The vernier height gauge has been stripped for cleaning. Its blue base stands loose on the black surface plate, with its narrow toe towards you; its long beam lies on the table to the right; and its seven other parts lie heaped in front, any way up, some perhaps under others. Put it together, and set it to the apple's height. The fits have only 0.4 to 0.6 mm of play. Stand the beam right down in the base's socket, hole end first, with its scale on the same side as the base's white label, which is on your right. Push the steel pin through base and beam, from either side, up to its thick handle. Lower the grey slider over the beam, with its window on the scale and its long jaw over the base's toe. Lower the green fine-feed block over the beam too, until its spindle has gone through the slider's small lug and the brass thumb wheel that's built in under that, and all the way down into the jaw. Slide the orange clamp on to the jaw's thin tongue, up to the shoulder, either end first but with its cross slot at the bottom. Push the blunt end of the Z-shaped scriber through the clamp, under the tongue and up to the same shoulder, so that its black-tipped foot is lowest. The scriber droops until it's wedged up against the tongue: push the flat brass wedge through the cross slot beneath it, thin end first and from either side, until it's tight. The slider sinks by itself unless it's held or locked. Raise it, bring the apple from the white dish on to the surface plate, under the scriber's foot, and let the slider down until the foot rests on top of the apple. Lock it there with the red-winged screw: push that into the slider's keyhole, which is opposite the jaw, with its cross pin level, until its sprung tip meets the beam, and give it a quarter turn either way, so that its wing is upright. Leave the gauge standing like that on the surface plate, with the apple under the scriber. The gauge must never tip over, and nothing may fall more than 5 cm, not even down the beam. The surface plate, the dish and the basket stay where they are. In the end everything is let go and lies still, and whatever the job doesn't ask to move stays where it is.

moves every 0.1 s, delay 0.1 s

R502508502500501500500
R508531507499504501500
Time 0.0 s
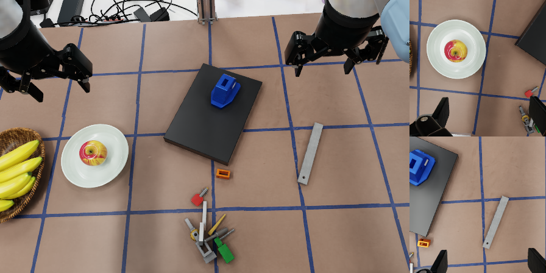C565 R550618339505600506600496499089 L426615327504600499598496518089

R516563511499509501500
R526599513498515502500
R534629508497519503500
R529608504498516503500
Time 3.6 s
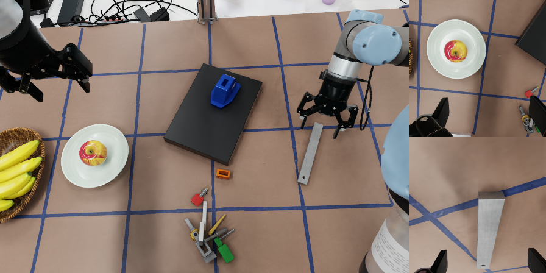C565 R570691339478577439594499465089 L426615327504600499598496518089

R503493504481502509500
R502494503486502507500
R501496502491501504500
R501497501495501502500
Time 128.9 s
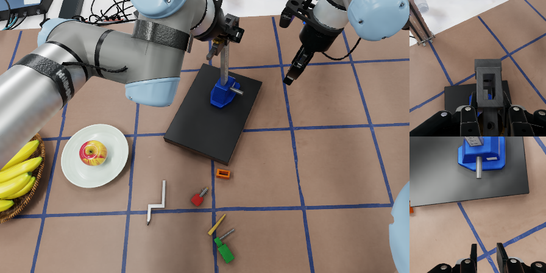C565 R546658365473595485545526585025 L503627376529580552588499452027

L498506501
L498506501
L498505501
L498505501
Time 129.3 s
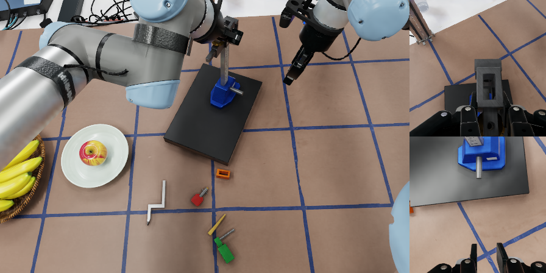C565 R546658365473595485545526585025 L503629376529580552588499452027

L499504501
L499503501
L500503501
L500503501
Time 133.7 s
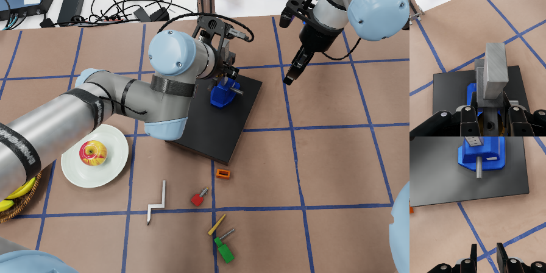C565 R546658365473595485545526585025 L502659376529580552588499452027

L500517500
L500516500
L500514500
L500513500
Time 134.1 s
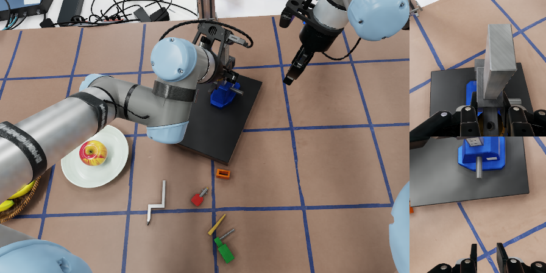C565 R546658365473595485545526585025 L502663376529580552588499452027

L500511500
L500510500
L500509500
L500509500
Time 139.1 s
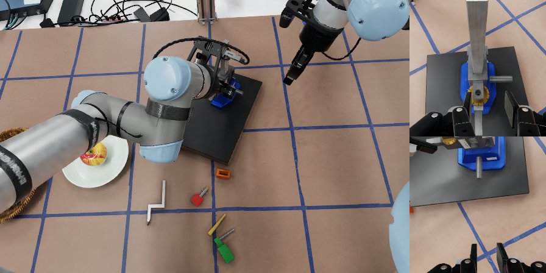C565 R546658365473595485545526585025 L501664360530581550586499450041

L510513376496510504500
L503519360496512504500
L499515397497509503500
L493520382497510504500
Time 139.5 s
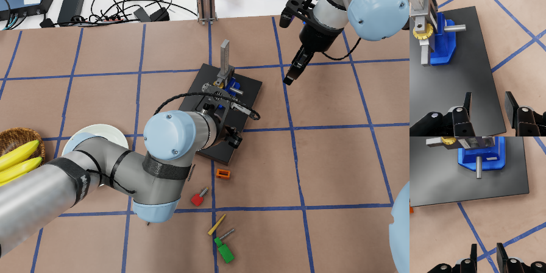C565 R546658365473595485545526585025 L504667331531584545582500443041

L487523375497510504500
L488519399497508503500
L484520403497508503500
L486517424498506503500
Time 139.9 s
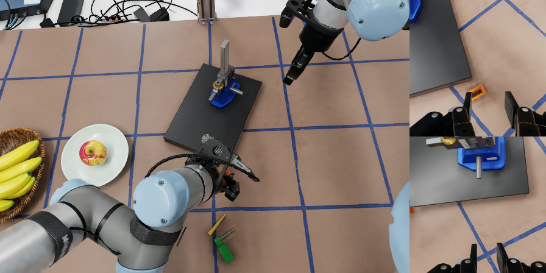C565 R546658365473595485545526585025 L502672301532586539577501436041

L489512447499505502500
L493508467500503501500
L496504482
L498502492
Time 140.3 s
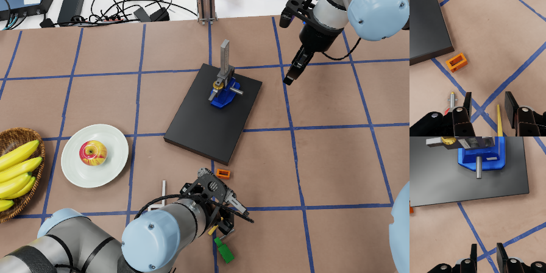C565 R546658365473595485545526585025 L500675289533587537574501433041

L499501496
hold
hold
hold
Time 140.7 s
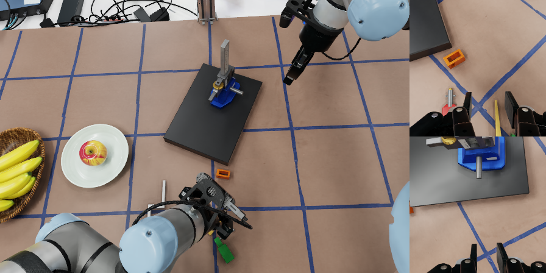C565 R546658365473595485545526585025 L499675288533587538574501433041

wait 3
L500513472497507503500
L496537418492520508500
L491549390489527510500
L491543402490524509500
L492531429493517506500
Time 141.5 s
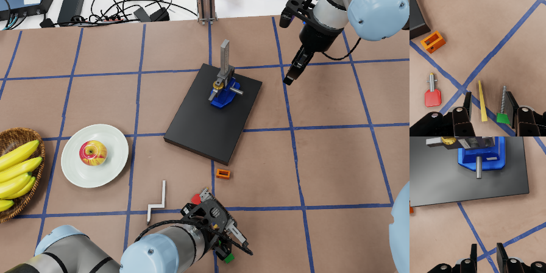C565 R546658365473595485545526585025 L499682274533590530565501424041

L494518459496510504500
L497509479498505502500
L498504490
L499502495
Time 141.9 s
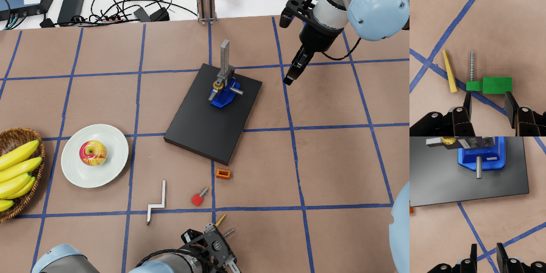C565 R546658365473595485545526585025 L498687260532592522556500417041

L500501498
hold
hold
hold
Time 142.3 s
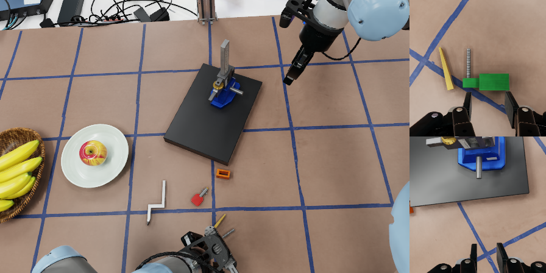C565 R546658365473595485545526585025 L497688259532592521556500417041

hold
L501502502500499500532
L501505502500500500532
L502507503500500500532
L503509503500500500532
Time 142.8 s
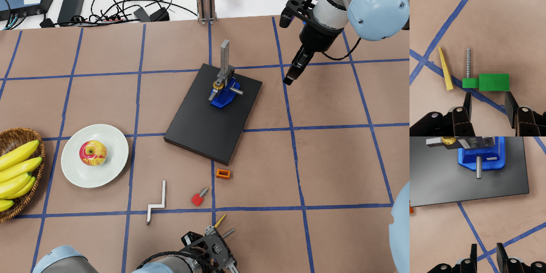C565 R546658365473595485545526585025 L498688260531593521556500417046

L503510503500500499523
L503511503500500499508
L504514503
L505517503
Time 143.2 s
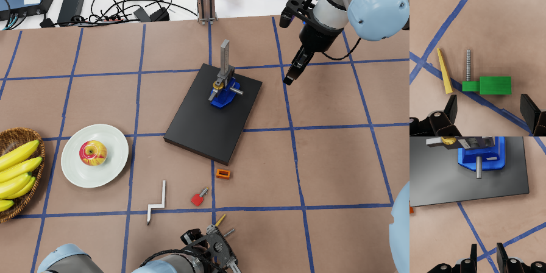C565 R546658365473595485545526585025 L498691260532592521556500417073

L506520504
L507521504
L507522504
L506518504
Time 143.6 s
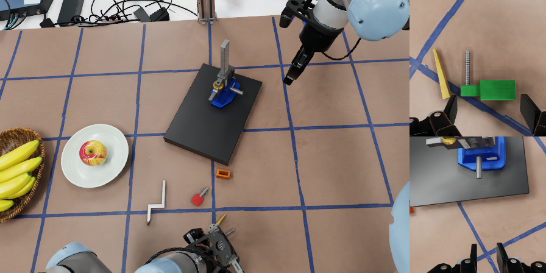C565 R546658365473595485545526585025 L500695261532592521556499417073

L505513504
L504510503
L503507503
L502505502
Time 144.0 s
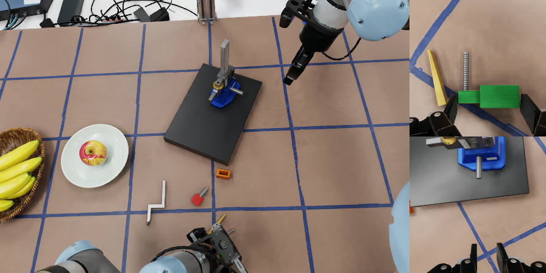C565 R546658365473595485545526585025 L501699262532592521556499417073

L502505502
L502504502
L501503502
L501502501
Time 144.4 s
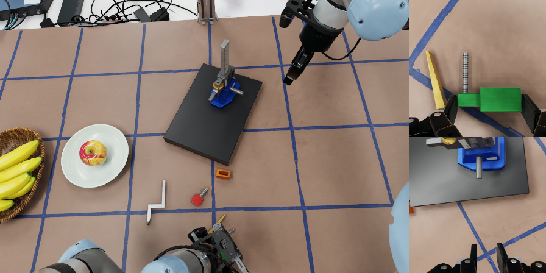C565 R546658365473595485545526585025 L501700262532592521556499417073

L501501501500500500460
L500500501500500500460
L500500501500500500460
hold
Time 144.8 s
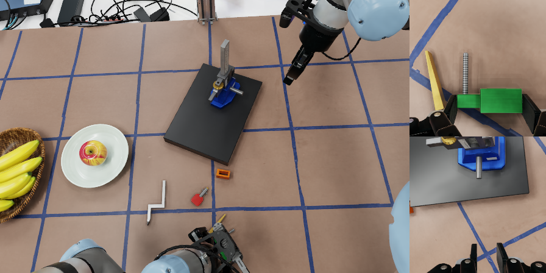C565 R546658365473595485545526585025 L502701262532592521556499417070

L500500500500500500460
L500500500500500500460
L500500500500500500460
hold
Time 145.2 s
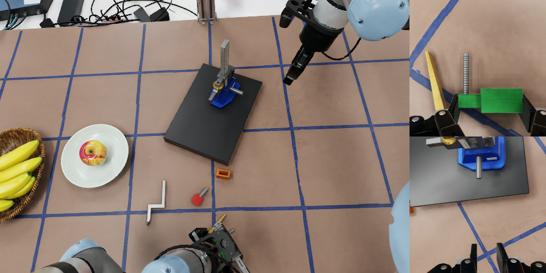C565 R546658365473595485545526585025 L502701263532592521556499417067

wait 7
L500494500
L500488500
L500482500
L500477500
L500475500
L500475500
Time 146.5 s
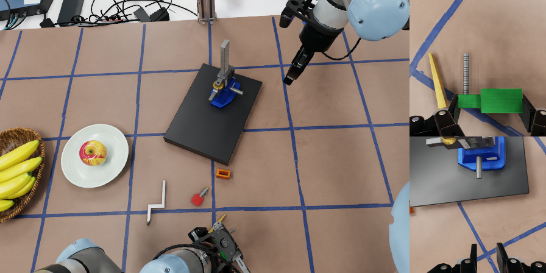C565 R546658365473595485545526585025 L501696262532592521556499417067

L500479500
L500485500
L500490501
L501494501
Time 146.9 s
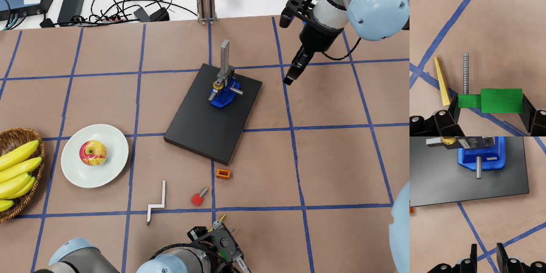C565 R546658365473595485545526585025 L501692262532592521556499417067

L501496501
L501498500
hold
hold
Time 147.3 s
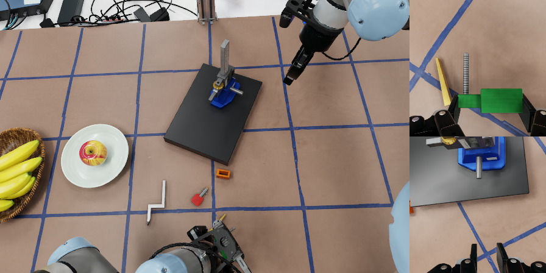C565 R546658365473595485545526585025 L502691262532592521556499417067

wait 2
L501500502
L504499508498499501490
L509498516495497501490
L514497526491494501490
L519494537488491501490
L523491547484489500490
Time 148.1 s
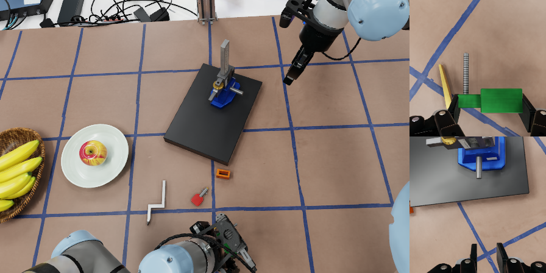C565 R546658365473595485545526585025 L504690267531593518558496419067

L525486557481486500490
L525481565479484500490
L524476571476482500490
L522470576475480500490
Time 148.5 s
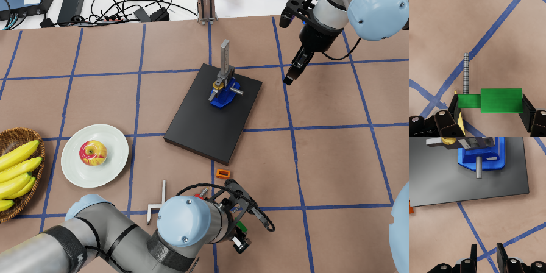C565 R546658365473595485545526585025 L509687279530595508566485426067

L519464579473479500490
L514458580472478500490
L510453579472477499490
L504449577472476499490
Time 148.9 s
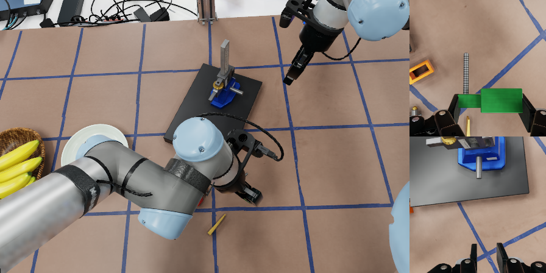C565 R546658365473595485545526585025 L515678300531595490578469446067

L500446574472476499490
L496445569473477499490
L493445563475478499490
L490447556477479499490
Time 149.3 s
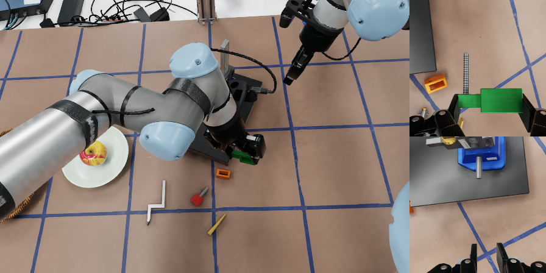C565 R546658365473595485545526585025 L515666315534591477585460467067

L489452549479481499490
L489458541482484499490
L490466532485487499490
L492475523489491499490
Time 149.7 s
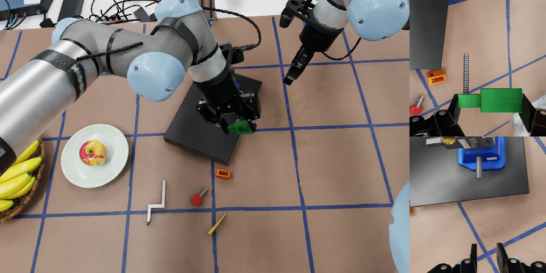C565 R546658365473595485545526585025 L513654327540586468589455489067

L495484515493494499490
L497492509496496500490
L498497505498498500490
L499499503
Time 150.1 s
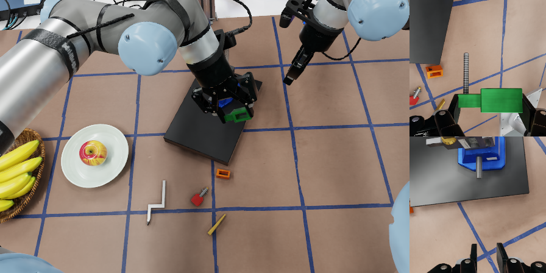C565 R546658365473595485545526585025 L511649331542583464589454497067

L499501502
hold
hold
hold
hold
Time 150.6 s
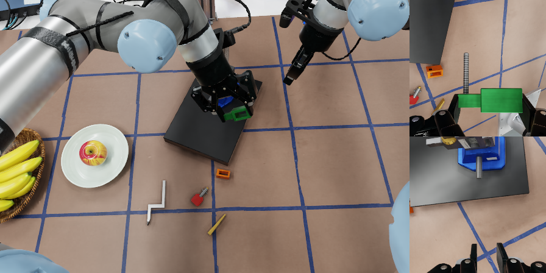C565 R546658365473595485545526585025 L511649332542583464589454498066

hold
L500498502498498500490
L501494509493494500490
L502488521486487499490
L503480534478480499490
L502473547470472499490
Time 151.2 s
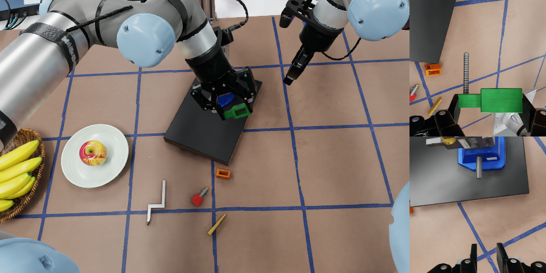C565 R546658365473595485545526585025 L511648334544581462589454505066

L500467559462466499490
L497463568456461500490
L493461574452459500490
L488462576451459500490
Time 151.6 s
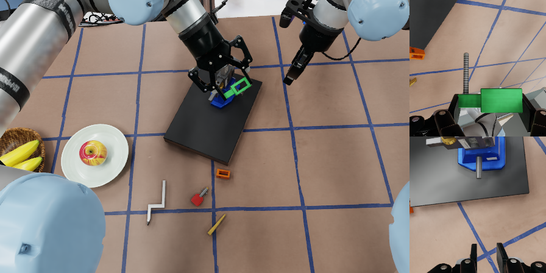C565 R546658365473595485545526585025 L511641347557568453582460541066

L485465574452461500490
L482469568455464500490
L483475558462470500490
L485482543471478500490
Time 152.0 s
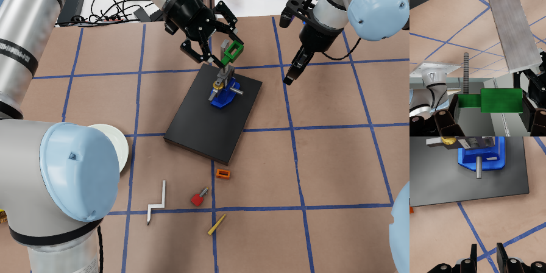C565 R546658365473595485545526585025 L508632365573548452562483577066

L490489528481486500490
L494494516489492500490
L497497508494496500490
L499498504497498500490
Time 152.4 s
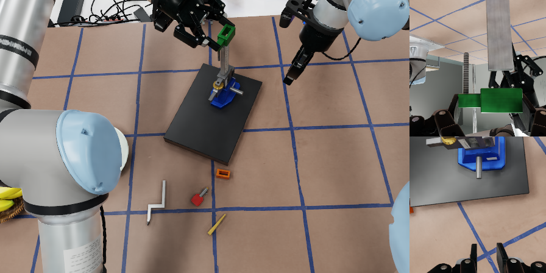C565 R546658365473595485545526585025 L505629373580539454550499587066

L500499502
hold
hold
hold
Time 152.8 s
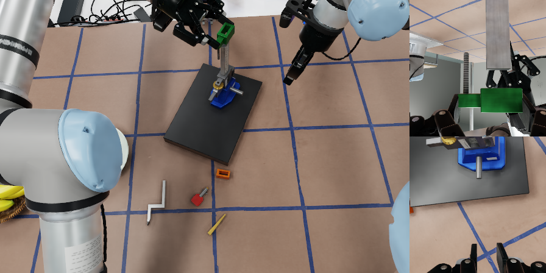C565 R546658365473595485545526585025 L505628374581538455549501587066

hold
L500503499
L499505499
L499507499501500500490
L499507499
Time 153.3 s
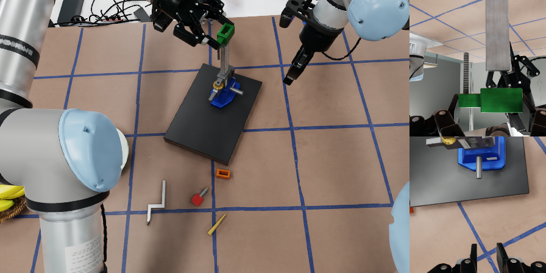C565 R546658365473595485545526585025 L505630374581538455549501587066

L499506499
L499505499
L499504499501499501490
L499504499
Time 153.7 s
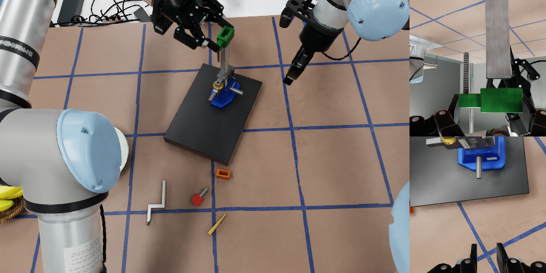C565 R546658365473595485545526585025 L505631374581538455548500587066

L499503499
L499503499
L499502499
L499502499
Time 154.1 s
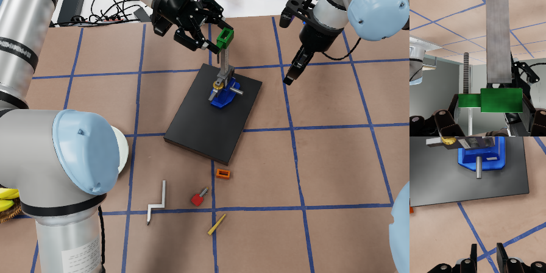C565 R546658365473595485545526585025 L504632374581539456548500588066

hold
hold
hold
L500500499
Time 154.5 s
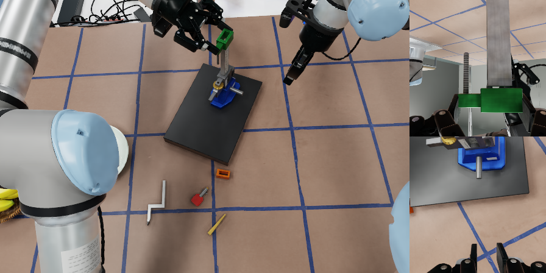C565 R546658365473595485545526585025 L504633374581539456548500588066

hold
L500501499
L500502500
L500502500
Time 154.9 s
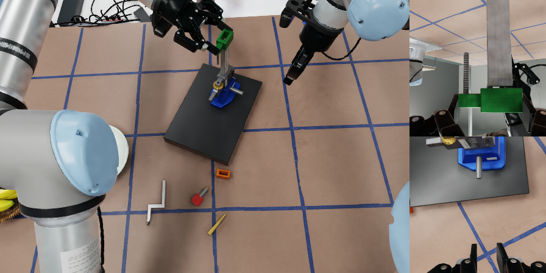C565 R546658365473595485545526585025 L504633374581539456548500588066

L500503500
L500503500
L500503500
L500503500
